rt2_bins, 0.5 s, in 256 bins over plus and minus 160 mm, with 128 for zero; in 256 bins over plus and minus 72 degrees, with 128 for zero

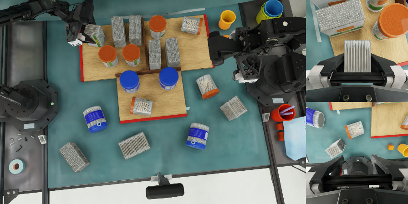R 6 -258 229, 1 7 -100, 100 -2 0, 66. L 248 208 61, -14 -48 -86, -97 26 1, 45. Camera -236 12 930, 21 -1 -98, -10 -99 -1

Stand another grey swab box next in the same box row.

0 128 128 128 128 128 128 0 130 128 127 128 128 128 25
